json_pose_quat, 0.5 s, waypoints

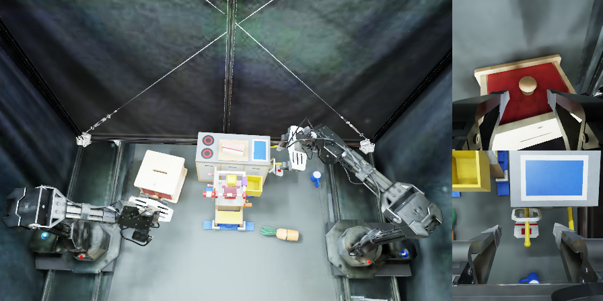R 266 -187 214, 5 31 -95, 100 -5 4, 64. L 153 256 82, 54 11 -84, 20 94 26, 44. Camera -214 14 1245, 44 -1 -90, 2 -100 2
{"right": {"position": [0.266, -0.187, 0.214], "rotation": [0.097, -0.713, -0.682, -0.129], "gripper": 0.064}, "left": {"position": [0.153, 0.256, 0.082], "rotation": [0.268, 0.135, 0.949, 0.099], "gripper": 0.044}}

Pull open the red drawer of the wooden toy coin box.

{"right": {"position": [0.264, -0.179, 0.194], "rotation": [0.106, -0.711, -0.684, -0.124], "gripper": 0.065}, "left": {"position": [0.153, 0.256, 0.083]}}
